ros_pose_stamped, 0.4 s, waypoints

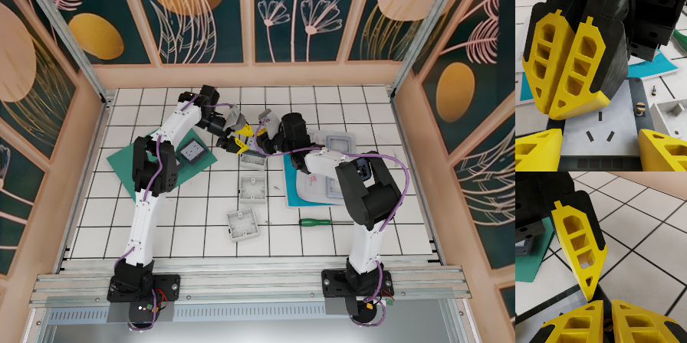R 453 -33 111, 61 66 -45, 72 -70 -4, 6. L 433 5 108, -24 -87 -43, -97 25 4, 50. Camera -142 -20 933, 49 -1 -87, -2 -100 0
right_pose: {position: {x: 0.4534, y: -0.0328, z: 0.1112}, orientation: {x: -0.787, y: -0.322, z: -0.477, w: 0.221}}
right_gripper: {position: 0.0056}
left_pose: {position: {x: 0.4330, y: 0.0054, z: 0.1079}, orientation: {x: 0.525, y: -0.664, z: 0.312, w: 0.432}}
left_gripper: {position: 0.0504}

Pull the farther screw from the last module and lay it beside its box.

right_pose: {position: {x: 0.4563, y: -0.0292, z: 0.1392}, orientation: {x: -0.779, y: -0.326, z: -0.486, w: 0.225}}
right_gripper: {position: 0.0015}
left_pose: {position: {x: 0.4357, y: 0.0074, z: 0.1075}, orientation: {x: 0.529, y: -0.666, z: 0.314, w: 0.423}}
left_gripper: {position: 0.0455}
